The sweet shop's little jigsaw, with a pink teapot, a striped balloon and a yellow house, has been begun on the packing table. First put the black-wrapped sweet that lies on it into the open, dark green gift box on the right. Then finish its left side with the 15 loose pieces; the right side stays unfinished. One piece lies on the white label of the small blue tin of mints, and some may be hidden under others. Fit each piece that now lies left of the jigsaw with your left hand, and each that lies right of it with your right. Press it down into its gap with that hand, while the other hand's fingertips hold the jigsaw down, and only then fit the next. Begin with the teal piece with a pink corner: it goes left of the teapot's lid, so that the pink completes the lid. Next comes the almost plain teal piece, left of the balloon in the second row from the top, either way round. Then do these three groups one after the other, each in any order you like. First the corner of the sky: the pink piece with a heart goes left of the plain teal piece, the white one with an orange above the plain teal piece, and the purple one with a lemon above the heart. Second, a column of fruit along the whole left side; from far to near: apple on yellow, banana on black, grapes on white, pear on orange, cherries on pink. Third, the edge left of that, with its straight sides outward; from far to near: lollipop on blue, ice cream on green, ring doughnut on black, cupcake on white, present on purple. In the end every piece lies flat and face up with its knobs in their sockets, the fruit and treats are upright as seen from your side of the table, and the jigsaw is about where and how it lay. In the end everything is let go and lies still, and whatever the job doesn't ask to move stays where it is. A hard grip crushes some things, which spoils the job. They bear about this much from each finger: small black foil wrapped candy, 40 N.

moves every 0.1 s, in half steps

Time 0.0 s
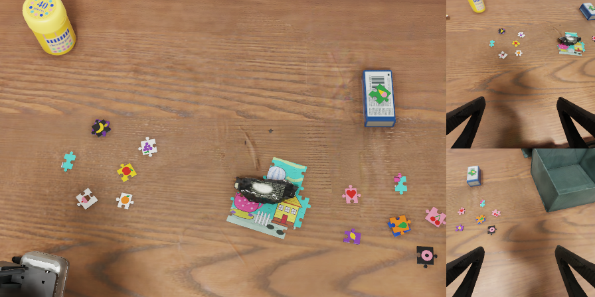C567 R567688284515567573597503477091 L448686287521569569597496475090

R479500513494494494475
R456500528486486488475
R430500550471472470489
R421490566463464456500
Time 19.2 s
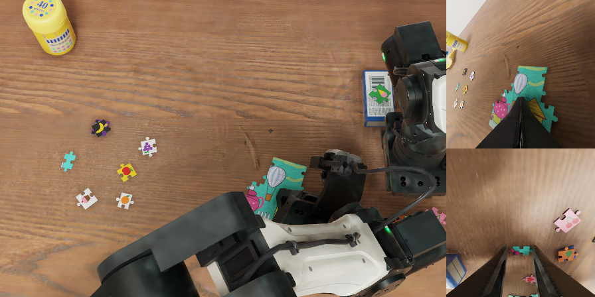C567 R546712328500600499498499400030 L506711324461558572581558496000

R502508497496502500490 L492510493495500504500
R503508495496502500494 L494510494
R502508497497502501494 L494510494
R502508497497502501494 L496510495
R502506497497502501504 L496508495
R502506497 L496508495
R502508497 L496508495
R502508497 L496508495
R502508497 L496508495
R500496500500500500500 L493518492493498501500
R499486506504500500500 L494526485488498500500
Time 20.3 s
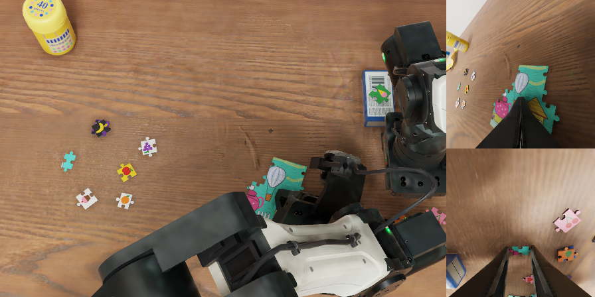C567 R546712328500600499498499400028 L506711324461558572580559496000

R499476511508500502500 L493536480484498500500
R498468512512500502500 L490546476479498500500
R494450519511488501500 L489554471476496498500
R490432522511476501500 L489562466471496498500
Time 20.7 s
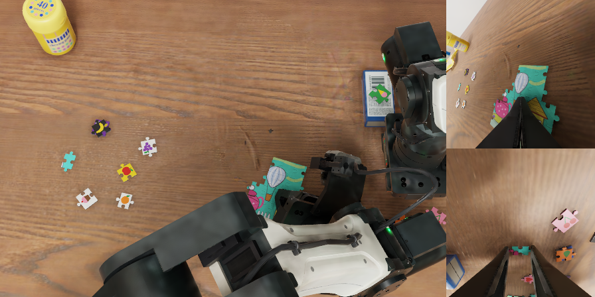C567 R546712326500600497499497400028 L506711324460558572580560496000

R472416542512442502500 L489562466471496498500
R453402567519412504500 L488560468473496499500
R436412576519392504500 L489560466473496499500
R427436572515382502500 L489560466473496499500
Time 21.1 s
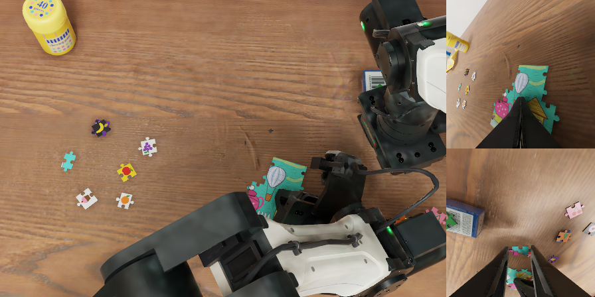C567 R539702333500600500537500407028 L506711324460557572580560496000

R425464559509378500500 L489560466471496498500
R424476549507376499500 L488560468472496496500
R423476544507376499500 L489560466472496496500
R421474538509374500500 L487560465471496498500
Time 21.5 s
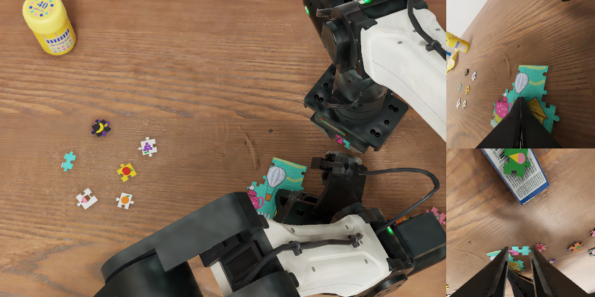C567 R526702338500600499583499445028 L506711324460557572580560496000

R420474528509374500500 L486560467471496498500
R421474517508374502500 L489560466471496498500
R419472505508374502500 L489560466471496498500
R417472497508374502500 L489560466472496496500
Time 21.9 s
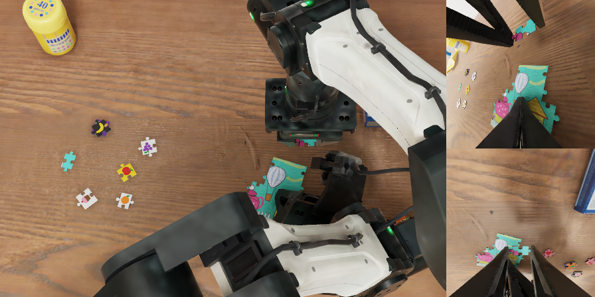C567 R513702338501600498600499503028 L506711324460557572580560496000

R416474487507376504500 L489560466472496496500
R415478480507376504500 L489560466471496498500
R418488474505376503500 L487560465471496498500
R421498474505376503500 L489560466472496496500
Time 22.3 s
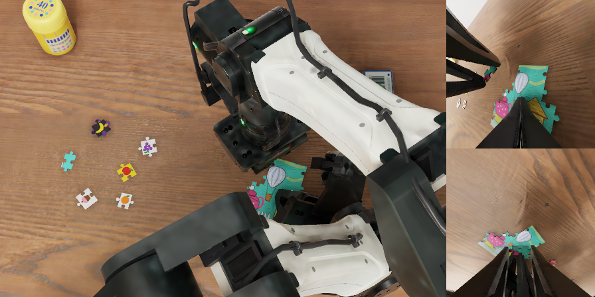C567 R501703331502600498580500561028 L506711324460557572580560496000

R436510480504386505500 L489560466472496496500
R453518485506396506500 L489560466471496498500
R474522492504426505500 L487560465471496498500
R492528491501448503500 L489560466472496496500
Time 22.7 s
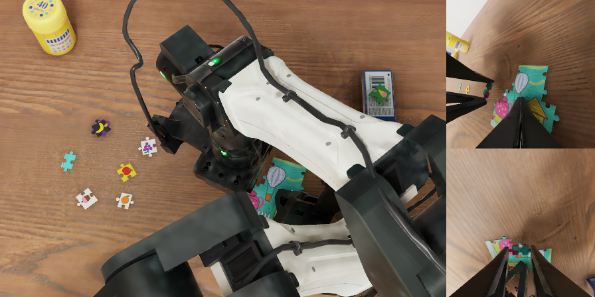C567 R494708328501600500544500590028 L506711324460557572580560496000

R497520494499470502500 L489560466472496496500
R498512495497482501500 L489560466471496498500
R498504496497488501500 L486560467471496498500
R497502498499492502500 L489560466472496496500
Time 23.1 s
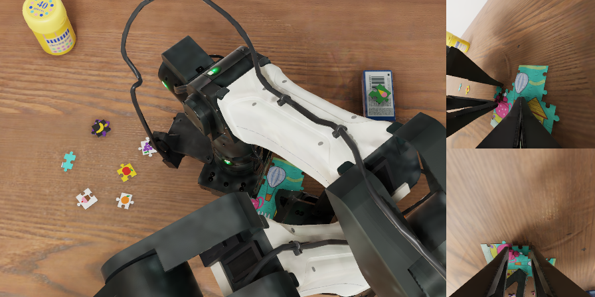C567 R495711327502600498537501593028 L506711324460557572580560496000

R496500500499494502500 L489560466471496498500
R496498500499494502500 L487560465471496498500
R496496500500496504500 L489560466472496496500
R493492501500496504500 L489560466472496496500
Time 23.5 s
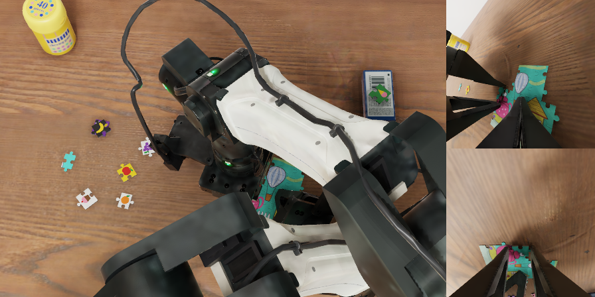C567 R495712327503600498536501593028 L506711324460557572580560496000

R496492500500496504500 L488560468471496498500
R496492500500496504500 L489560466471496498500
R496492500500496504500 L489560466472496496500
R496492500 L489560466472496496500
R495492502 L487560465471496498500
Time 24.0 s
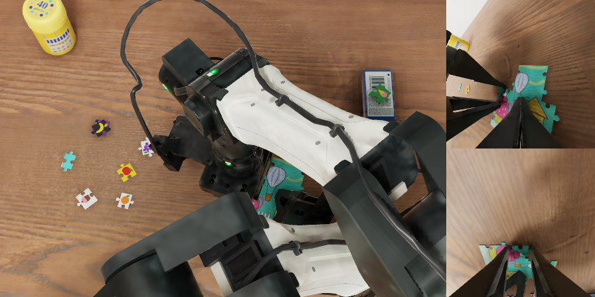C567 R495712327503600498535501594028 L506711324460557572580560496000

R496494500 L487560465471496498500
R496494500 L488560468472496496500
R497494501 L488560468472496496500
R497494501 L487560465471496498500
R497494501 L487560465471496498500
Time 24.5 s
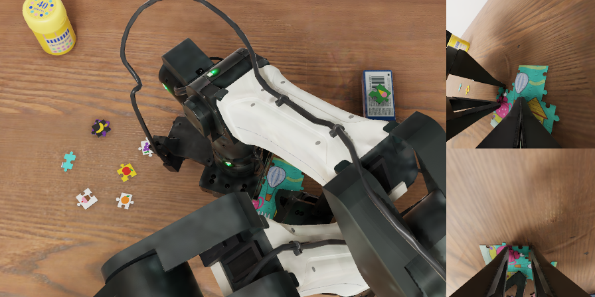C567 R495712327502600498534501594028 L506711324460557572580560496000

R497494501 L489560466472496496500
R497494501 L489560466472496496500
R497494501 L489560466471496498500
R499494502 L486560467471496498500
R499494502 L488560468472496496500
R499494502 L489560466472496496500
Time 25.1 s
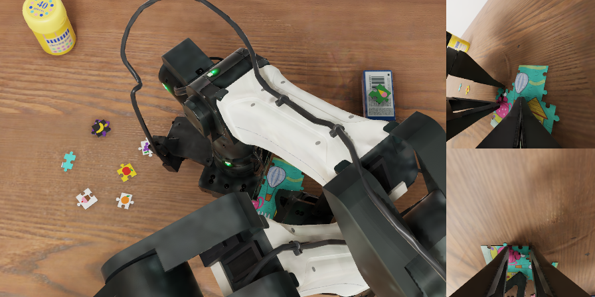C567 R494712327502600497534502594028 L506711324460557572580560496000

R501494503 L487560465471496498500
R501494503 L487560465471496498500
R501494503 L489560466472496496500
R502494504 L488560468472496496500
R502496504 L489560466471496498500
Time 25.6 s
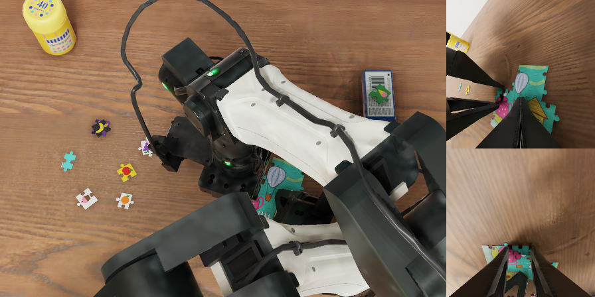C567 R494712327501600497534502594028 L506711324460557572580560496000

R501496503 L487560465471496498500
L489560466472496496500
L488560468472496496500
L487560465471496498500
R507502504502500497500 L487560465471496498500
R510502503501500494500 L488560468472496496500
R508502502 L489560466472496496500
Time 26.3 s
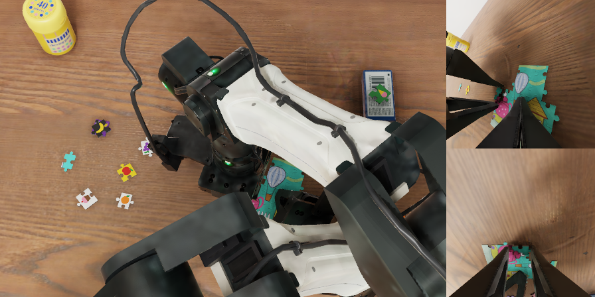C567 R494712327501600498534502594028 L506711324460557572580560496000

R505502503 L487560465471496498500
R503502502 L487560465471496498500
R503502502 L488560468472496496500
R503502502 L489560466472496496500
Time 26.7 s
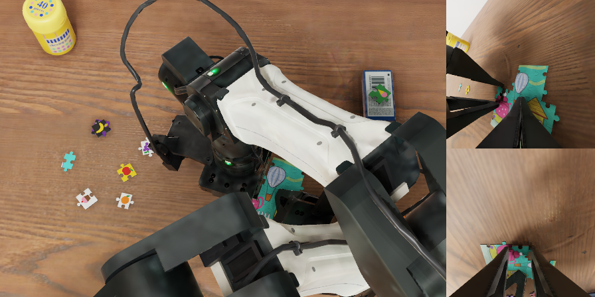C567 R495712327502600498534501594028 L506711324460557572580560496000

L487560465471496498500
L487560465471496498500
L489560466472496496500
L489560466472496496500
L489560466471496498500
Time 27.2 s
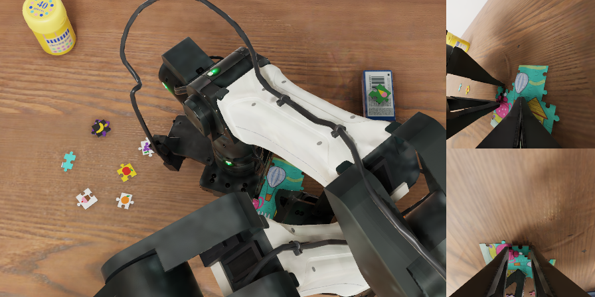C567 R495712327503600498534501594028 L506711324460557572580560496000

R499502502500500500514 L486560467471496498500
R499502502500500500512 L489560466472496496500
R499502502500500500507 L489560466472496496500
L489560466472496496500
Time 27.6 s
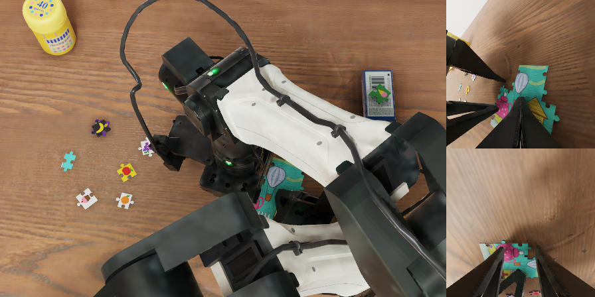C567 R495712327503600498534501594040 L506711324460557572580560496000

L487560465471496498500
L487560465471496498500
R496494502503500502500 L489560466472496496500
R494486506 L488560468472496496500
R494482506505500503500 L486562467471496498500
R493476508506500506500 L487560465471496498500
R493476517512500507500 L489560466471496498500
R491476525518500508500 L489560466472496496500
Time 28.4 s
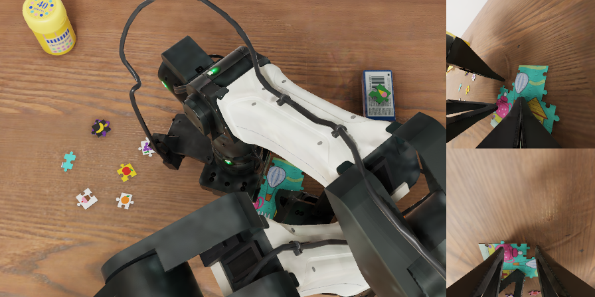C567 R494711328502600501534499594040 L506711324460557572580560496000

R494476519515500506500 L489560466472496496500
R502482504508500502500 L486560467471496498500
R506490497 L487560465471496498500
R505492496 L489560466472496496500
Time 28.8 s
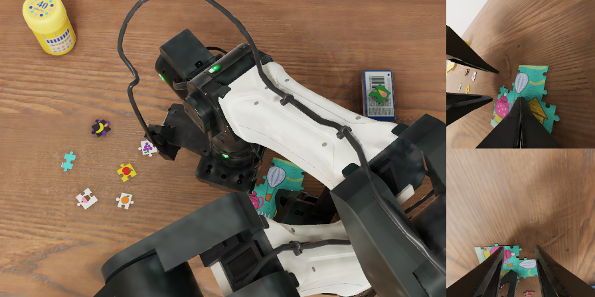C567 R493709331500600505534495594040 L506711324460557572580560496000

R506494494 L489560466472496496500
R506492494 L488560468472496496500
R505494496 L486560467471496498500
R501494498 L487560465471496498500
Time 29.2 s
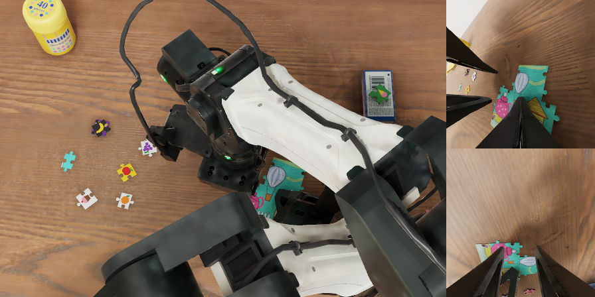C567 R494708330500600506534494594040 L506711324460557572580560496000

L489560466472496496500
L489560466472496496500
L489560466472496496500
L487560465471496498500
L487560465471496498500
R498504496499500502460 L489560466472496496500
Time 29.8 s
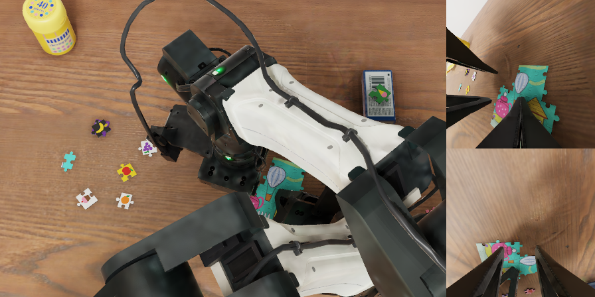C567 R494708330500600506534494594027 L506711324460557572580560496000

R498508492497500505460 L488560468472496496500
R499510490496500502486 L489560466471496498500
R498512492 L487560465471496498500
R497512494495500502500 L489560466472496496500
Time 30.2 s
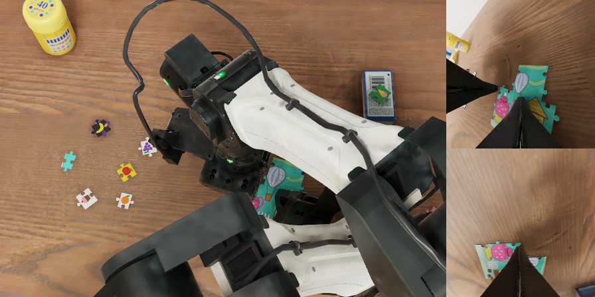C567 R494709330500600506534494594000 L506711324460557572580560496000

R499516493493500501500 L489560466472496496500
R499520490494500499500 L489560466472496496500
R500526488492500498500 L489560466471496498500
R501528489490500497500 L486560467471496498500
R502532488490500497500 L489560466472496496500
R502532488490500497500 L489560466472496496500
R502534488490500497500 L489560466472496496500
R510550478485500494500 L486560467471496498500
R517564470480500491500 L487560465471496498500
R525584456476500486500 L489560466472496496500
R531598446470500483500 L489560466472496496500
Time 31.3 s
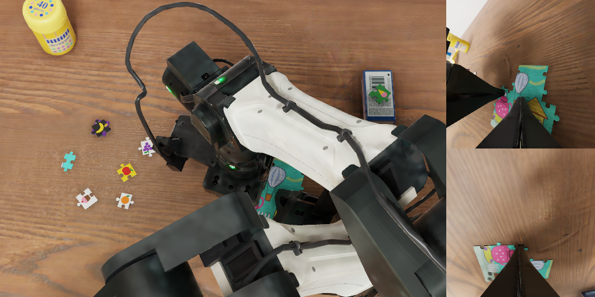C567 R496712328502600504534496594000 L506711324460557572580560496000

R526584455476500486500 L489560466472496496500
R526582455476500486500 L487560465471496498500
R526582455476500486500 L487560465471496498500
R526582455476500486500 L489560466472496496500
R527582456476500486500 L488560468472496496500
R527582456476500486500 L488560468472496496500
R526582455476500486500 L487560465471496498500
R526582455476500486500 L487560465471496498500
R526582455476500486500 L489560466472496496500
R511528481491500495500 L499514486488498493500
R496472507507500504500 L509468505506500490500
R493466508506500506500 L510462506505500487500
R492462509508500507500 L512456507506500485500
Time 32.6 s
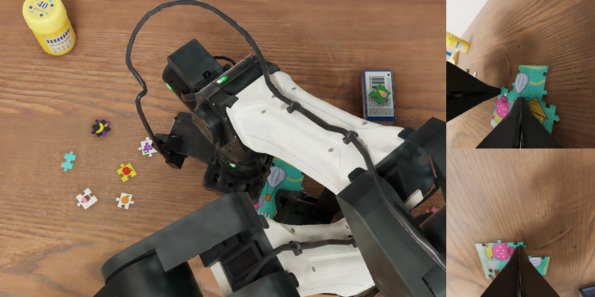C567 R495709329500600506534494594000 L506711324460558571580560496000

R494476506504500505500 L513456505506500485500
R496490502 L512456507506500485500
R496478511 L494442506499504490500
R496458523 L478428506493510496500
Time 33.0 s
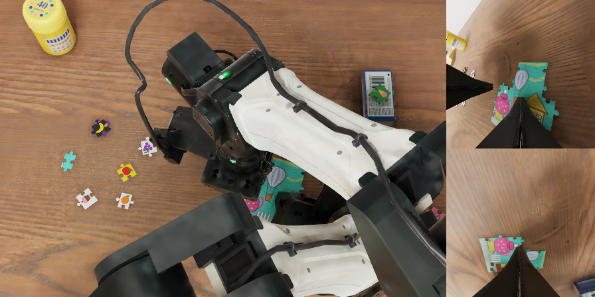C567 R495706329499600507534494594000 L505711322461561569581559493000

R489432572506500501500 L442430481474528506500
R485424616512500500500 L409440462460540514500
R494462596510500499500 L389454444449554522540
R501512551 L389466437444562521540
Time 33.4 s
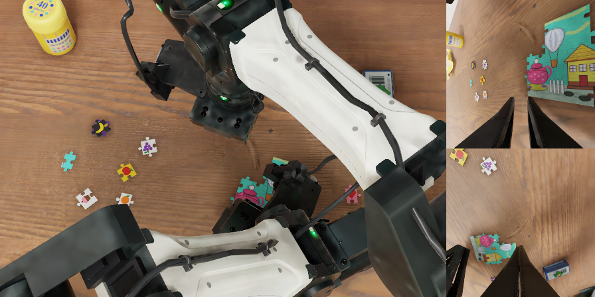C567 R493691343497599514537488592000 L488705313466574558572560465028

R503536511493496492500 L385474456441574519527
R499534506494496494500 L381478474440582517505
R496528507495496497500 L384482517442588513500
R497526505495498497500 L393486547444596510500
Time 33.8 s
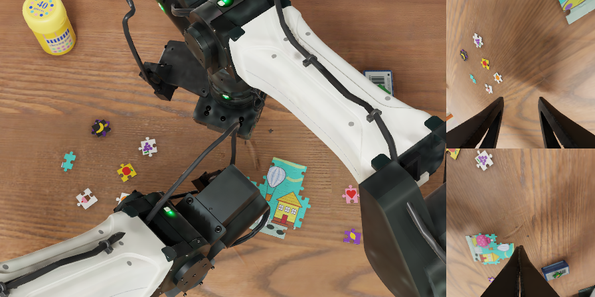C567 R494693343498599513535489593000 L465704310475590537553544427044

R496522502 L406488580451600505500
R497514501 L415486597456602500500
R497504501 L429478621464602494500
L433476630471600490500
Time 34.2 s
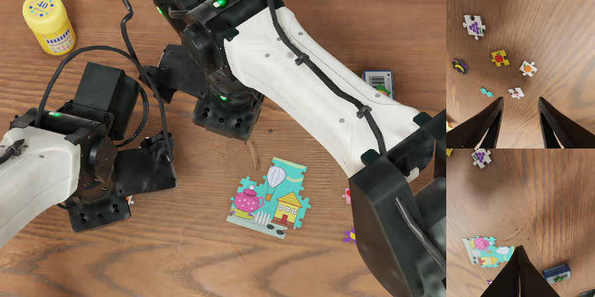C567 R493695344499599511535490593000 L447706324486598514522517404044

R504470521516502493500 L437480616478594485500
R511444541533502486500 L437482602484586484500
R518476496554506478500 L458492570495568488500
R522514437567508471500 L475502548505550491500
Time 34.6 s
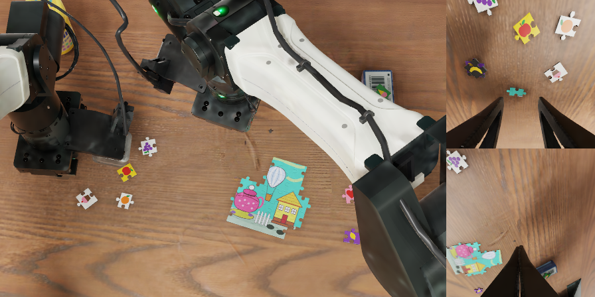C567 R494695347505595530534471589000 L437709335497600500489500401044

R527532371568510465500 L491494527509532496500
R529532360571514464500 L494484527511518497500
R540528389574518466500 L492478530514510499500
R545520417579522471500 L492476530513506501500
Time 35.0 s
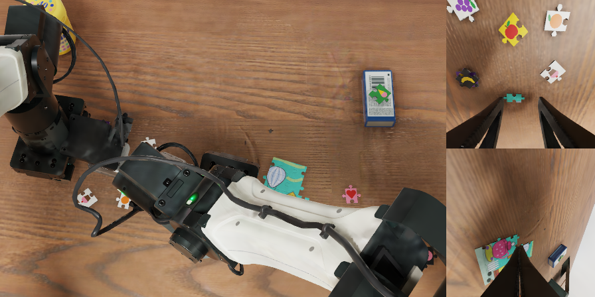C567 R494706324519578559524438575000 L437710335500600498480498402044

R545508457565520479500 L492476530515504502500
R540504481548518488500 L492476530515502502500
R536502497532516493500 L492478526512500502500
R531504494517512494500 L493480517509500500500
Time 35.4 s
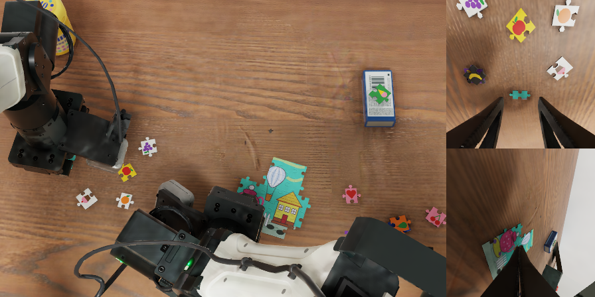C567 R497707322527563573524422558000 L437710337500600501479501402044

R521500491511506497500 L495482513508500502500
R517500491508504498500 L497486510506500501500
R516502488506502497500 L499486506
R516504488505502498500 L498490503
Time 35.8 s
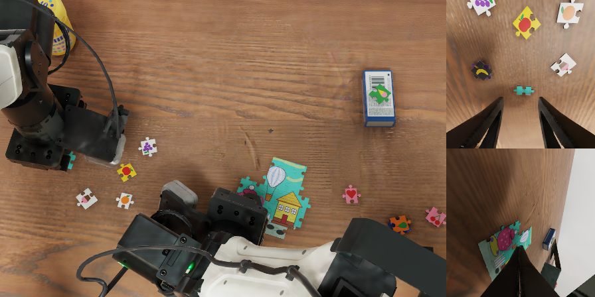C567 R498708321528560575524420555000 L436708338500600504479503402044

R509502492 L499496502
R505498496
R501494498
R500496500
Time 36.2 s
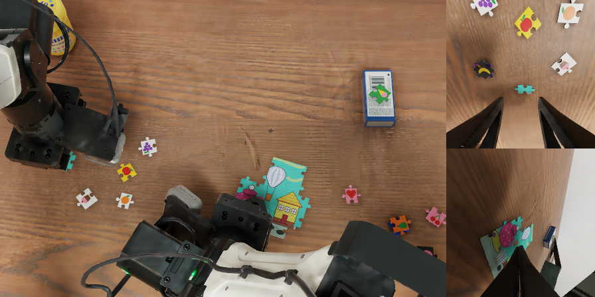C567 R499708320529559575523419554000 L436707339500600504479504402044

R500496500
R497496501
R500496500
R497494501
R497494501
R497494501
R497494501
R497494501
